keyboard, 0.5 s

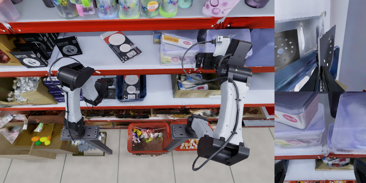R 319 515 471, -2 55 84, 100 2 2, 98. L -245 883 543, 0 63 78, 1 -78 63, 7. Camera 1024, -2 87 49, 100 2 0

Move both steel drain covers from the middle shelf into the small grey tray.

L> d5 f24 s5 i2 q3 x7
